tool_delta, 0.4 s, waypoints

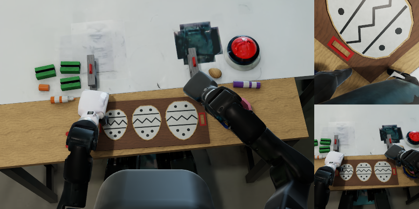R 130 1199 489, 10 99 -10, -69 14 71, 56, tips -31 95 173, -36 169 184, -33 98 111, -53 109 113, -68 107 107. L -162 1197 455, -1 99 -14, 10 14 99, 56, tips -27 120 120, -21 203 116, -5 129 78, 15 132 75, 29 136 74. Camera 1215, 0 93 37, 100 0 0

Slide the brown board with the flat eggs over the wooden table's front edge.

R514482508502500501504t500500500 L496477506502500500504t500500500
